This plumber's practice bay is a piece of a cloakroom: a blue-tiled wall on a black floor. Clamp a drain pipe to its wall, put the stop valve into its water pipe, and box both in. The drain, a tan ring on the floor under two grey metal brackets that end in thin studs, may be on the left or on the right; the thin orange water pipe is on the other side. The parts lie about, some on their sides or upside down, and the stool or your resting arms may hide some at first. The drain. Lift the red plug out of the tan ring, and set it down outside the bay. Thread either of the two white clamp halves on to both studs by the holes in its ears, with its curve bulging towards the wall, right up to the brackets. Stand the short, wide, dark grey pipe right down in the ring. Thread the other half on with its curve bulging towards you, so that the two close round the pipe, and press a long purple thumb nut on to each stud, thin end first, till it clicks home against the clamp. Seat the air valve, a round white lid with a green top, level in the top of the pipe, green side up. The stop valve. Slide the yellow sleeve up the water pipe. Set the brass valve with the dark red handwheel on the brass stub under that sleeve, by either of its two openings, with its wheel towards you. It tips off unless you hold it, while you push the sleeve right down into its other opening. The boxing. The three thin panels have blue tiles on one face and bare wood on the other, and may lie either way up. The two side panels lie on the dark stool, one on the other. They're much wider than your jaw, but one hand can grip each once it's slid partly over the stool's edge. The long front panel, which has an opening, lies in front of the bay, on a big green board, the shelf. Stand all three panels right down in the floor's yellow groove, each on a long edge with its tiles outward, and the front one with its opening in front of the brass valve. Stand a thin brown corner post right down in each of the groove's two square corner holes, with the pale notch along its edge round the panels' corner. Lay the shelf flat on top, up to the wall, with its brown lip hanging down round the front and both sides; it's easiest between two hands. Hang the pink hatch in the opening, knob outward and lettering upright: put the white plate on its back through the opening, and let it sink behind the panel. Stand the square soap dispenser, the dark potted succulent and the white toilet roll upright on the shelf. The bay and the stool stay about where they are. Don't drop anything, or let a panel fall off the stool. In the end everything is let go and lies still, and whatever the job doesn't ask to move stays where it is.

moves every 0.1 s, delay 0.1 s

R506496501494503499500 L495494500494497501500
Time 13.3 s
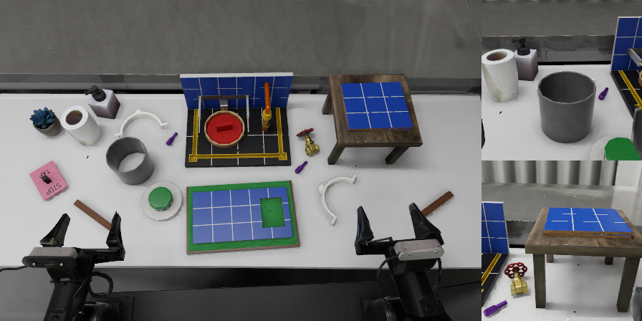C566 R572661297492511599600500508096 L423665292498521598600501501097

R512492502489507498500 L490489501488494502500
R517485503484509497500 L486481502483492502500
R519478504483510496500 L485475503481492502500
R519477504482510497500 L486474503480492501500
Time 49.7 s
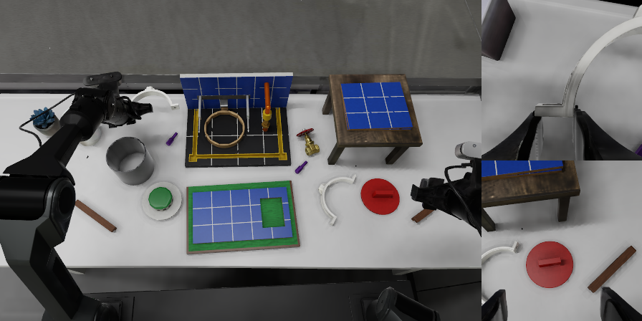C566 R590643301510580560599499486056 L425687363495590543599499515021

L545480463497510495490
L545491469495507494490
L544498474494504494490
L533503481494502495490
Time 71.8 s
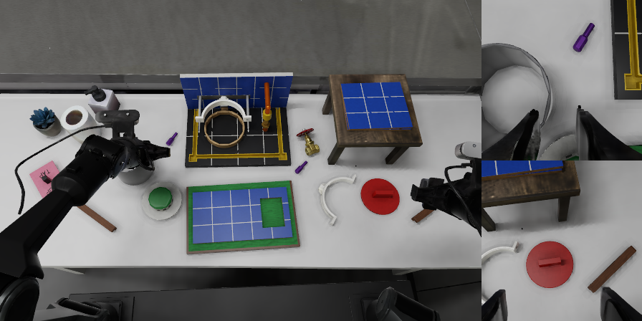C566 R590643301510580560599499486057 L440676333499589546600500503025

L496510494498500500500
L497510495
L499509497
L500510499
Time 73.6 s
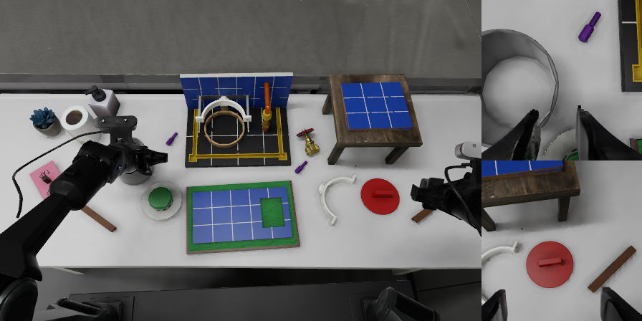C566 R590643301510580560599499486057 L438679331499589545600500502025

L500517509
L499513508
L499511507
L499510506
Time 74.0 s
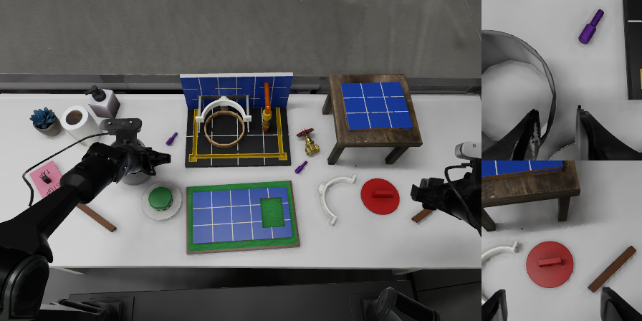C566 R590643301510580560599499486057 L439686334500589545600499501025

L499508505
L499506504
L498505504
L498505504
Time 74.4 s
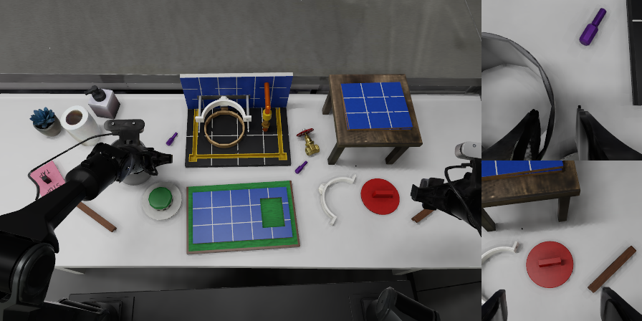C566 R590643301510580560599499486057 L439690336500590545600499501025

L498506505
L499504504
L499501503
L499498502
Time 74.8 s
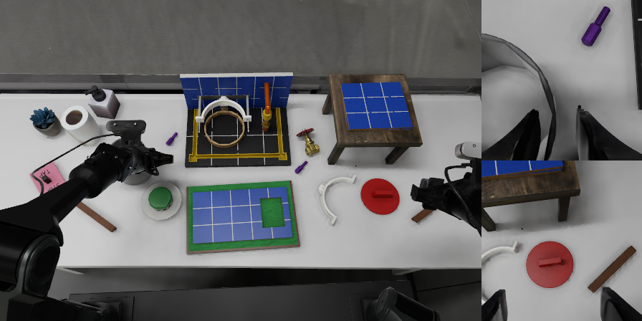C566 R590643301510580560599499486057 L439693337500590544600499501025

L499496501501500500476
L499496501501500500476
L499497501501500500490
L499497501501500500495
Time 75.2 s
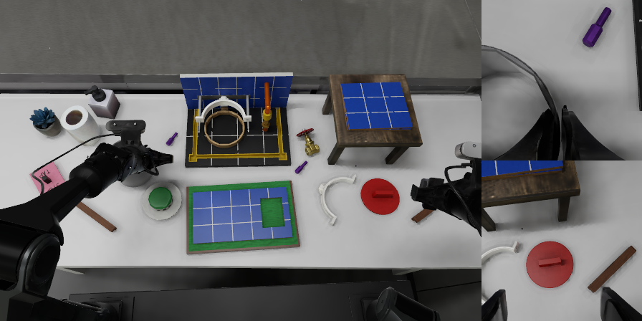C566 R590643301510580560599499486057 L439693337500590544600499501007

L499497501501500500495
L500498500501500500495
L500498500
L500498500
L501498501
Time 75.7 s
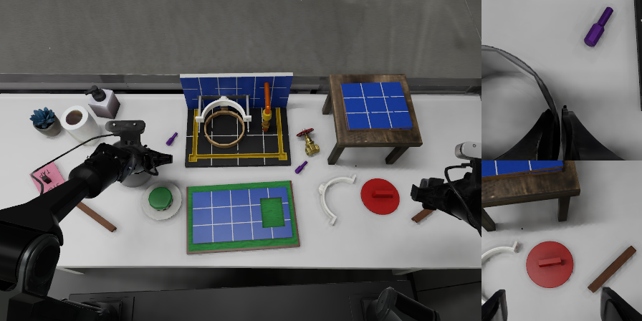C566 R590643301510580560599499486057 L438693337500590544600500501007

L501498501
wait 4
L500489500
L500479500
L513468497500505501495
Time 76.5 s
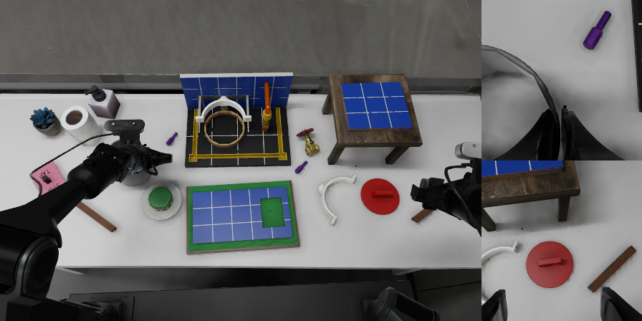C566 R590643301510580560599499486057 L438691337500589546600500501007

L527461493501510503495
L542461487501515504495
L552464483502518504495
L550477483500516504495
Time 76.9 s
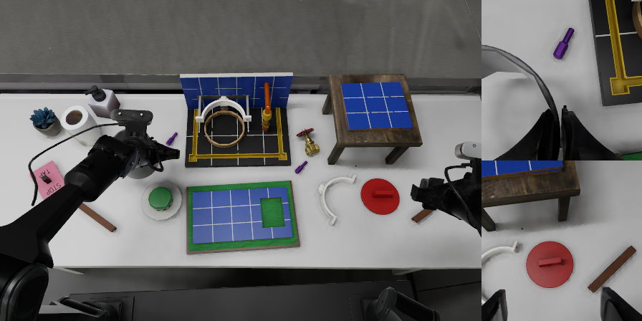C566 R590643301510580560599499486057 L447678336503588548600501490007

L546488485498514503495
L542496486496511503495
L528500491496507503495
L529501493498507501495
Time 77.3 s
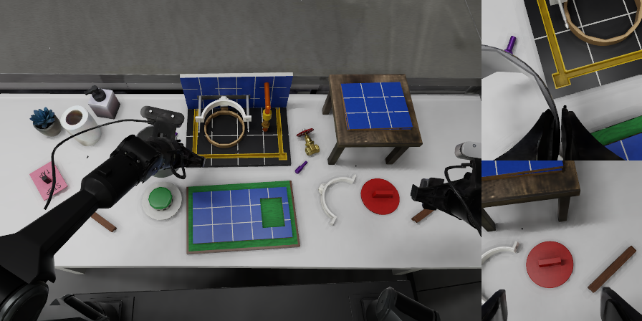C566 R590643301510580560599499486057 L463673332509588547597503475007

L533499494499507499495
L541496494501509498495
L531497496500506498495
L531495497502506497495
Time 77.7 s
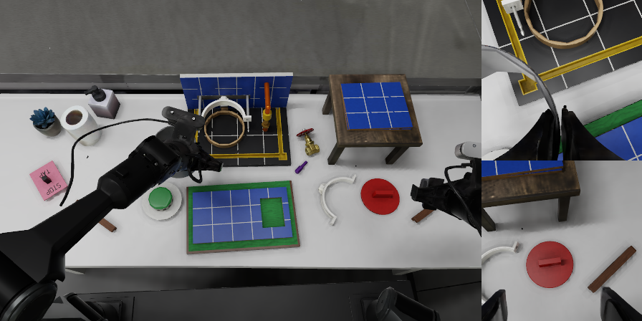C566 R590643301510580560599499486057 L473671330514587547594502467007

L536492498503506496495
L543489498505508494495
L546493503506509496495
L546499509507509498495
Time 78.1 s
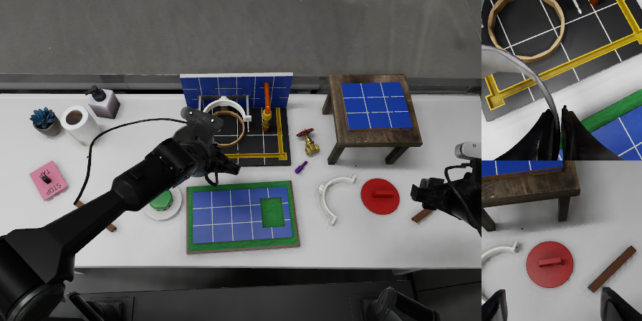C566 R590643301510580560599499486057 L482670329520585548592500462006

L532501508505506500495
L523506511505504502495
L518510514505503503495
L516511516504502504495
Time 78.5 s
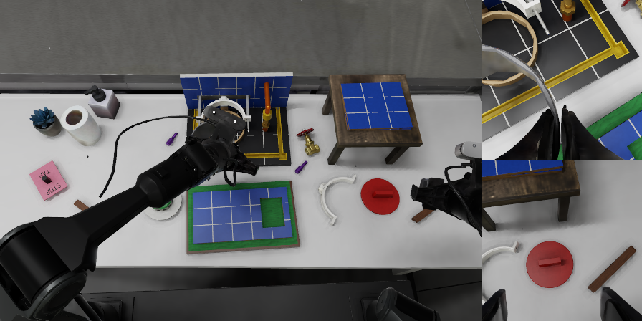C566 R590643301510580560599499486057 L493672332523583550589502455006

L513509515504502503495
L509505515503502502495
L506502515503502500495
L504499515503502500495
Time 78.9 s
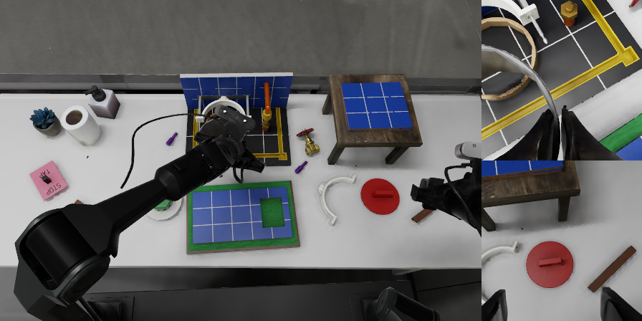C566 R590643301510580560599499486057 L496677336520583551589506455006

L503498515
L502497515
L502497515
L502497514
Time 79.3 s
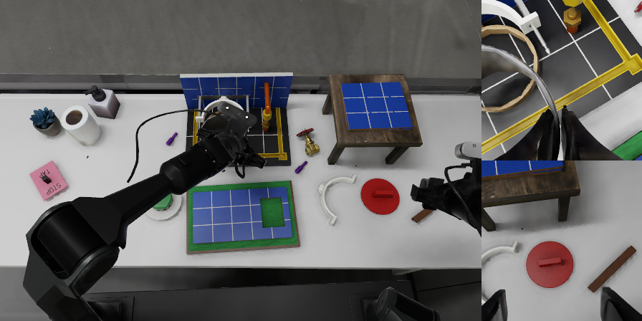C566 R590643301510580560599499486057 L497679340520583552588507454006

L502497513
L502496512
L502495512
L502494513
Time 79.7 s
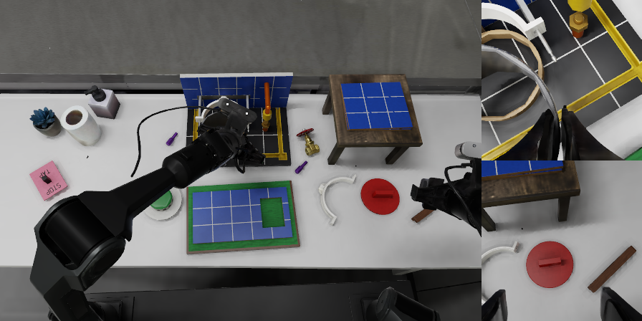C566 R590643301510580560599499486057 L497681343520583552588508454006

L502494513
L502493513
L502492513
L503491514
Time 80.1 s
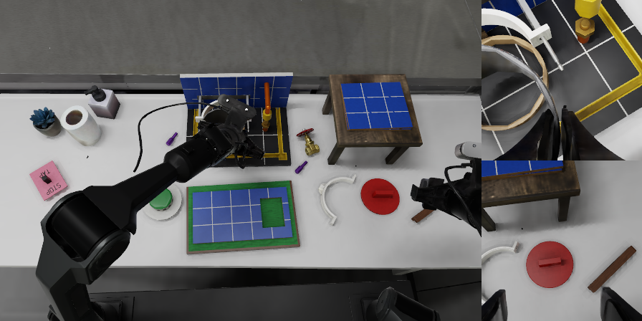C566 R590643301510580560599499486057 L496682347520583552588508454006

L502491514
L502491510
L501492509
L501491509
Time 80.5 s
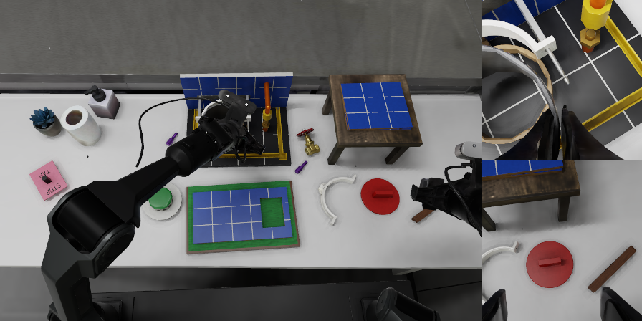C566 R590643301510580560599499486057 L497683350520583552588507453006

L501491508
L501490509
L501491510
L501490509
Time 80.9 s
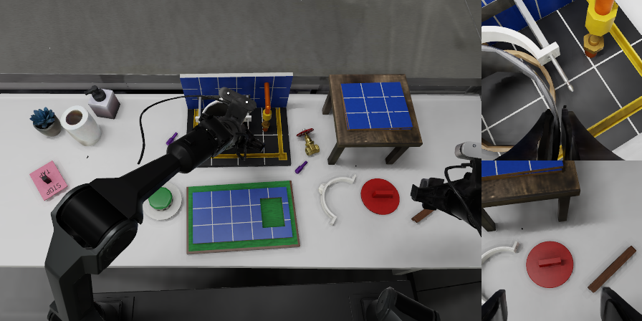C566 R590643301510580560599499486057 L497683352521583552588508453006

L500490506
L500490503
L500489502
L500489502
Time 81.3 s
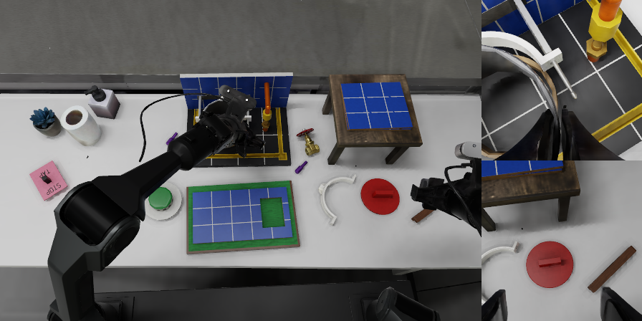C566 R590643301510580560599499486057 L497683353521583552588508453006

L500490502
L500491501
L500493501
L500495500
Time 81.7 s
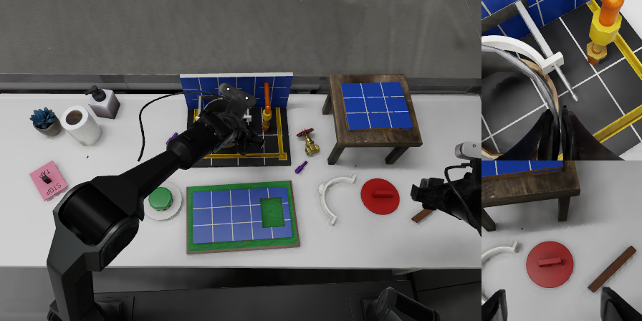C566 R590643301510580560599499486057 L497682354521583552588507453006

L500497500
hold
hold
hold
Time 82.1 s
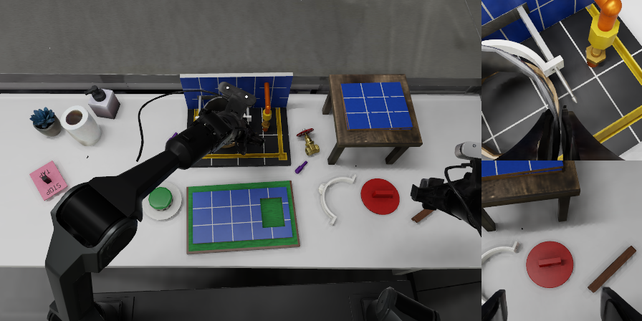C566 R590643301510580560599499486057 L497681354522582553588507453006

hold
L500502503500499500495
L500503505499498500495
L500504507
L500507507498497500495
L500510507498497501495
L500510507497497501495
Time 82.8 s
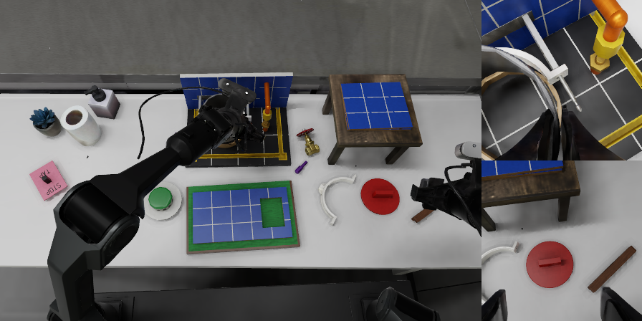C566 R590643301510580560599499486057 L497680356521582553589507454006

L500509507497497500495
L499509507497497500495
L499507504498498500495
L499506502
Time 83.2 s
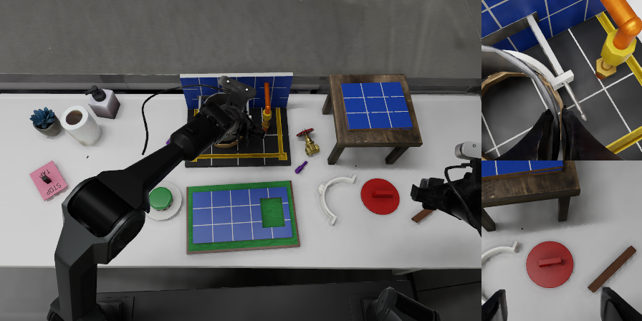C566 R590643301510580560599499486057 L497682358520583552590506457006

L500505500
L500505500
L500505500
L500504500
L500506500
L500508501
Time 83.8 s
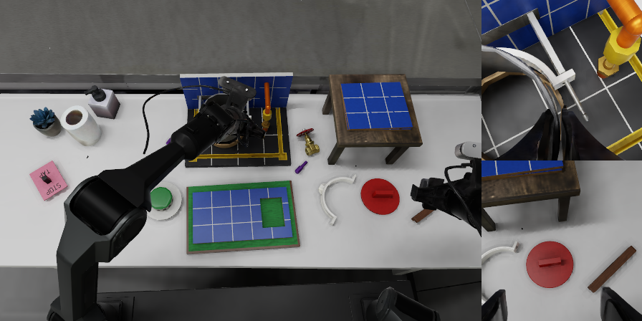C566 R590643301510580560599499486057 L497683358519584552590506457006

L500506501
L501506498
L502506496
L502505496
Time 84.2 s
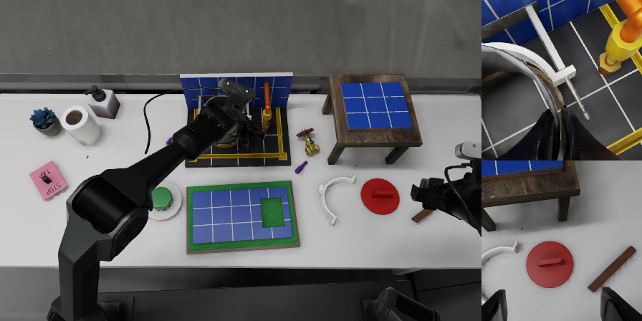C566 R590643301510580560599499486057 L497685358519584551590506457006

L500504496499500500495
L499504494497500501495
L499504495496500501495
L499504496496500501495
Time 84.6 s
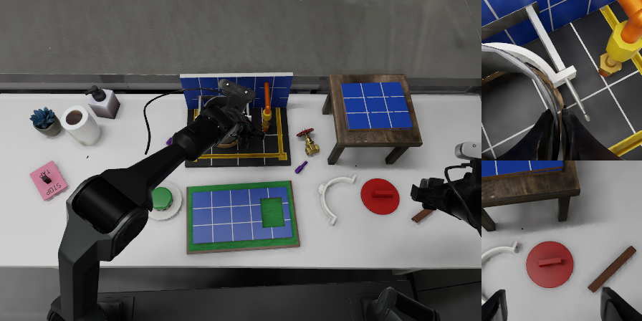C566 R590643301510580560599499486057 L497685358519584551590506457006

L499505497495500501495
L499506498495500501495
L499506498494500501495
L499507498494500501495
